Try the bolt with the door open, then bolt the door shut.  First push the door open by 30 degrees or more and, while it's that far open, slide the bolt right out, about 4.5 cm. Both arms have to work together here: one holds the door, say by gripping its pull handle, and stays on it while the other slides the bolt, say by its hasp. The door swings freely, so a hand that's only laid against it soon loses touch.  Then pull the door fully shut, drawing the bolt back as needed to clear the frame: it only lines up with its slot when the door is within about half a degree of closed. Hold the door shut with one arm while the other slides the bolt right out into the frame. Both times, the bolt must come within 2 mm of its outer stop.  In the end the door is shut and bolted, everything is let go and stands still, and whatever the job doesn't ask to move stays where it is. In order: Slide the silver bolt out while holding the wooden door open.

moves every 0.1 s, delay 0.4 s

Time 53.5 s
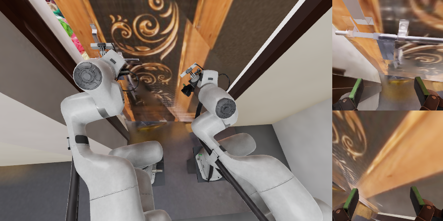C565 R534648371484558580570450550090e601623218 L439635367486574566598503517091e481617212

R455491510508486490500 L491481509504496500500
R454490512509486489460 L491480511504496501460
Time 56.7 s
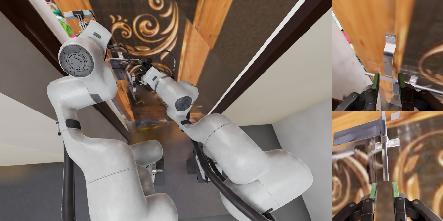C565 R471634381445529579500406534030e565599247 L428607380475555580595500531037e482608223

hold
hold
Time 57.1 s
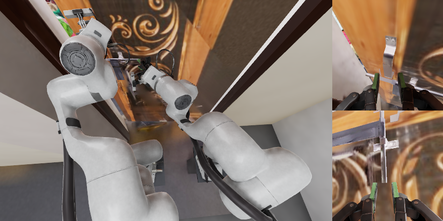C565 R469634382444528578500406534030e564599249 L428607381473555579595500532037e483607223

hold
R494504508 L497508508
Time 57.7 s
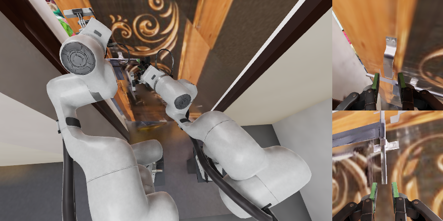C565 R469634382444528578499406534030e563599249 L428607381473555579595500532037e482607224

R490501514 L494510514
R493500508 L496505508
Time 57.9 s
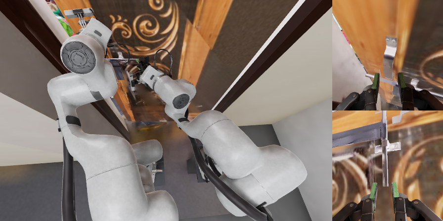C565 R466636384444529578498406533030e560599251 L427609383473556579595500532037e482605226

R495500505 L497502504
R497500503 L498500502
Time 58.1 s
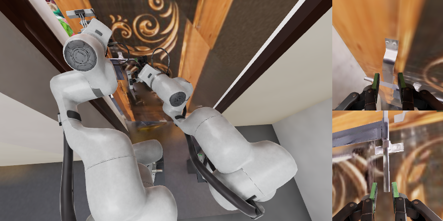C565 R464637388445529578498406533030e556599254 L426611387473556578595500532037e481603228

R499500502 L498500501
R499500502499501501470 L498500501502500501462
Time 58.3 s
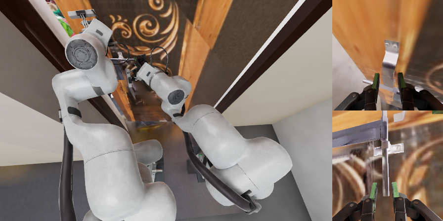C565 R463637389444529578498406533030e555599256 L426613388473556578595500532037e481602230

R500500501499501501470 L498500501502500501462
R500500501499500500473 L498501500502500500465
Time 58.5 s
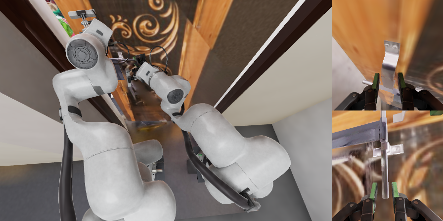C565 R463637389444528578498406533030e555599256 L426613389473556578595500532038e480602230

R500501501499500500483 L499502499501500500476
R500501500499500500484 L500502499501500500478
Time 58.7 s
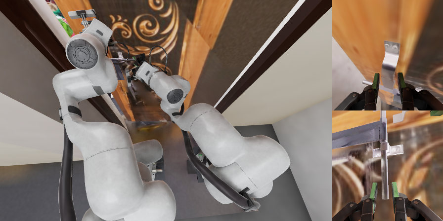C565 R463637390444528578499406533027e554599256 L426613389473556579595500532035e480602230

R500501500499500500484 L500503499500500500478
R500501500499500500484 L500503499500500499478
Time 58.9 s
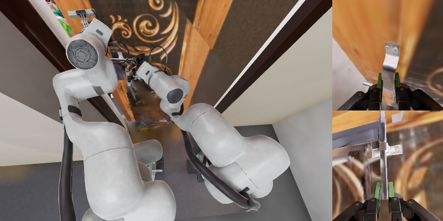C565 R463637390444528578499406534016e554599257 L425612389473555579595500533022e481602230

L500503498
L500503498
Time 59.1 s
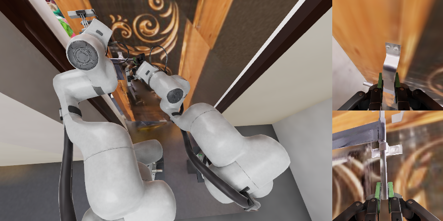C565 R463637390444528578499406534016e555599257 L425612389473554579595500533022e481602230

L500503498
L500503498
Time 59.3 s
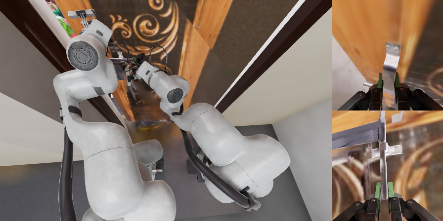C565 R462637390444528578499406534016e555599257 L425612389472554579595500533022e481602230

R502501506500501500490 L499503507
R503501512500502500490 L498503516
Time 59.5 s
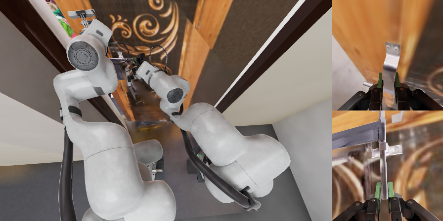C565 R462637390444528578499406534016e555598257 L425612389472554579595500533022e481602230

R504501523500503500490 L498503531
R504501533500505500490 L497503545499498499490
R505501534500505500490 L497503547
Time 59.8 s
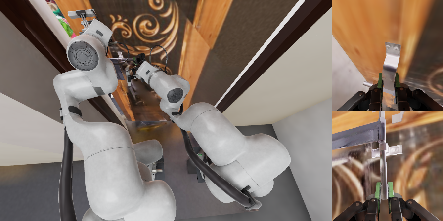C565 R462637390444528578499406534016e555598257 L425612389473554580595500532022e480602230

R505501540500506500490 L497503554498497500490
R505501542500506500490 L498503558498497500490
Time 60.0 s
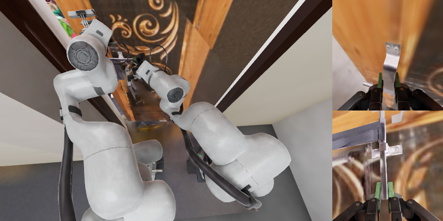C565 R462637391444528578500406534016e554598258 L425612391473553580595500532022e480601232

R506501545501507500490 L498503561498496500490
R507501547501507500490 L500503564498496500490
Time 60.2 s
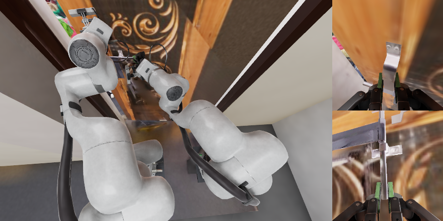C565 R462637395445528579501406534016e553598261 L425612395473553580594499533022e479599236

R507501548501507500490 L501502565498496500490
R508501549501507499490 L502502566498497500490
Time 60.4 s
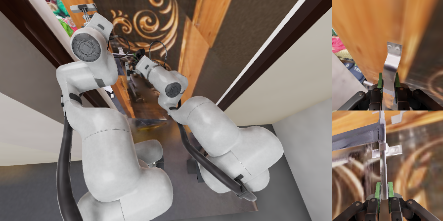C565 R462637399446528579502406535016e551598264 L424612401472553580594499534022e478596241

R509501549501507499490 L503502566499500500490
R510501549501507499490 L505502567499503500490
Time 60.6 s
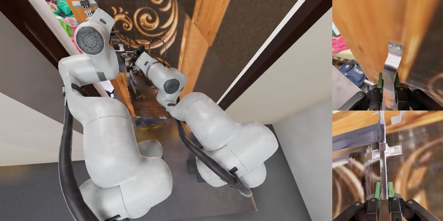C565 R462637405448528581503406535016e549598268 L424612408470553579593499536022e478594248

R510501549502507500490 L506502567499505499490
R511501549502507500490 L508502567499506499490
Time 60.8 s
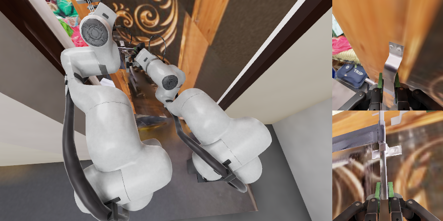C565 R462637411450528582505406535016e546599272 L424612415468554578593500537021e477592255

R512501549502507500490 L509502568499508499490
R513502549502508500490 L510502568499509500490
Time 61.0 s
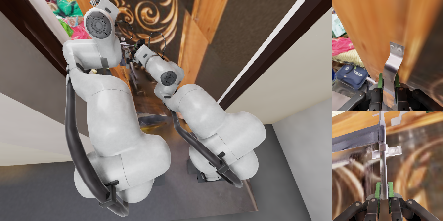C565 R462637417452528583506407535016e544600276 L425612423469554578593500537021e476590262

R514502549502508500490 L512502568499509500490
R515502550502508500490 L513503569499510500490
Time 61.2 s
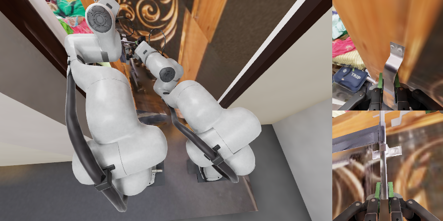C565 R463637423453528584507407535016e543600280 L426612430471554579594500535021e473590268

R516502550502508500490 L514503570500510500490
R517502551502508500490 L516503571499511499490
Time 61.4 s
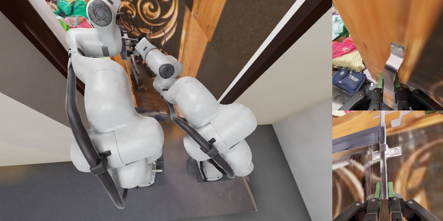C565 R463637428455528585508407535016e541601284 L427612437473554580595500533021e471589274

R518502551503508500490 L517503571499511499490
R519502551503508501490 L518503571499511499490
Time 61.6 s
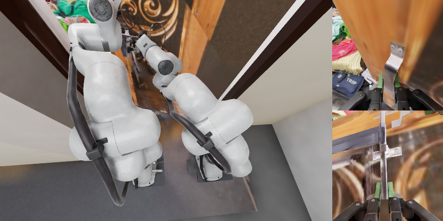C565 R464637434457528586509407535016e540602288 L428612444475554580595500530021e469590280

R519502548503507501490 L518503567499511499490
R518502545502506501490 L518503564499510499490
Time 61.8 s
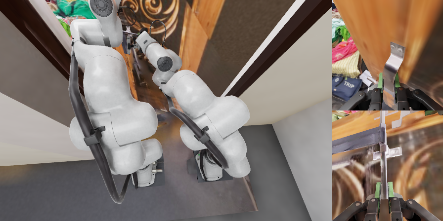C565 R465637439459528587510407535016e539603292 L429612451478554581596500526021e467590286

R504502541502505500490 L514503550499508499490
R492502536502504500490 L510503537499506499490
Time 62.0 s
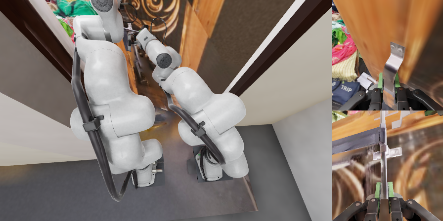C565 R467637445462528588511407534016e538605296 L431612458481554582597500523021e465592292

R486502529502503500490 L506503525499505499490
R477502524 L503503515499504499490
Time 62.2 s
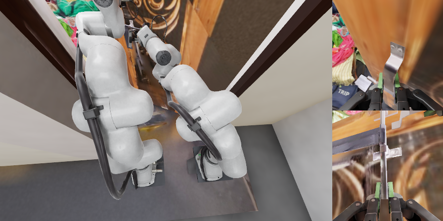C565 R468637451464527589512406533016e537607299 L433612464483554583598501519021e464594298

R472502521 L501503509498503499490
R470502519503500501490 L500503506498502499490
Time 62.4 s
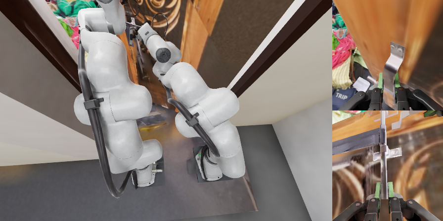C565 R470637455466528590513407533016e536608302 L435612470485553583599501517021e463595303

R472502517503499501490 L500503506
R475502516503499501490 L500503506
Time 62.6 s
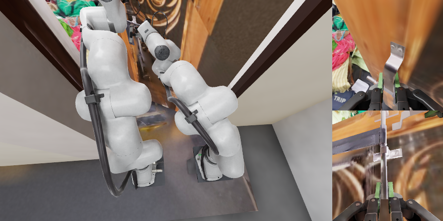C565 R469637457468528590513407534016e536609304 L436612472486553584599500516021e462596305

R479502514503499501490 L500503505
R479502513503499501490 L499503504
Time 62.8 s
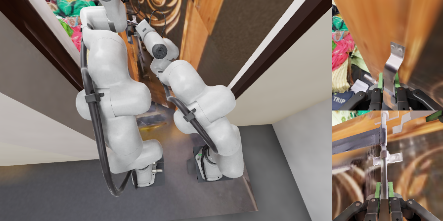C565 R466637459468528590513407534016e535610306 L436612472487554583599500515021e462597306

R479502512503499501490 L499503503
R477502511503499501490 L498503502
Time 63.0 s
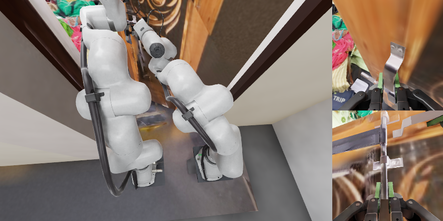C565 R464637460468528590513407534016e534611307 L436612473488555583599500515021e462597306

R476502511503498502490 L498503501
R478502510503498502490 L498503500
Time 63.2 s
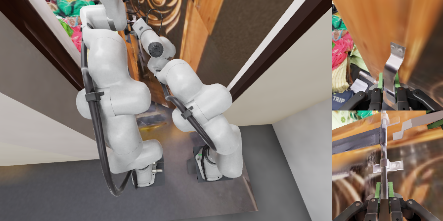C565 R463637461469529591513407534016e534612308 L436612473488554583599500514021e462597307

R481502508503498502490 L498503500
R483502507503498502490 L498503500
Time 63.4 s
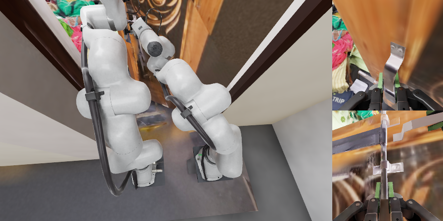C565 R462637462469529591513407534016e534613309 L436612474488554583599500514021e462597307

R484502507503498502490 L498503500
R485502507503498502490 L498503500
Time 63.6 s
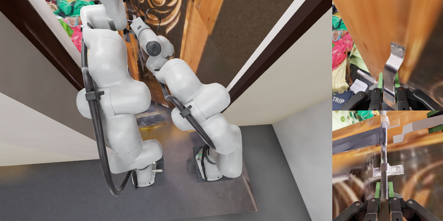C565 R461637462469529591513407534016e533613310 L436612474488554583599500514021e462597307

R485502507503498502490 L498503500
R485502506503498502490 L498503500
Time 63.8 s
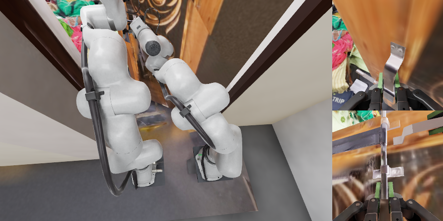C565 R461637462469529591513407534016e533614310 L436612474488554583599500514021e462597307

R485502505503498501490 L497503499
R485502504503498501490 L497503497
